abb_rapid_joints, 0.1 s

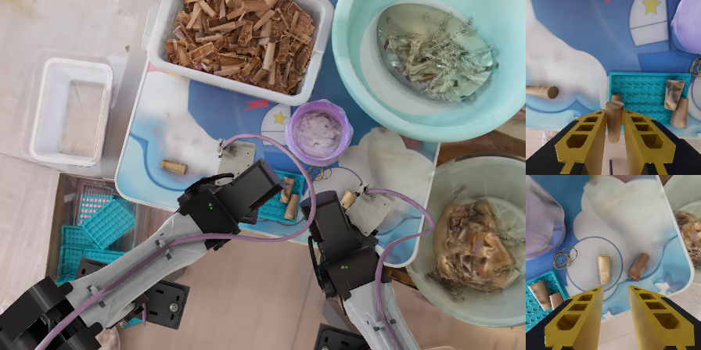R joints 38 80 40 -36 21 53, 236 -123 58, 39 -15 -91, -32 -95 1, 31. L joints -36 84 44 -38 -10 -41, 235 91 54, 28 1 -96, 10 -100 2, 20. Camera 196 27 963, 9 2 -100, 26 -96 0
T_ROB_R: MoveAbsJ [37.5,79.9,39.6,-36.0,20.9,53.4], vmax, fine, tool0;
T_ROB_R: g_MoveTo 30.9;
T_ROB_L: MoveAbsJ [-36.5,83.9,44.4,-37.6,-10.2,-41.1], vmax, fine, tool0;
T_ROB_L: g_MoveTo 19.5;

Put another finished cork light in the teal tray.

T_ROB_R: MoveAbsJ [37.5,80.0,39.9,-36.2,20.9,53.3], vmax, fine, tool0;
T_ROB_R: g_MoveTo 31.9;
T_ROB_L: MoveAbsJ [-37.0,84.3,45.6,-38.4,-12.8,-41.6], vmax, fine, tool0;
T_ROB_L: g_MoveTo 7.2;
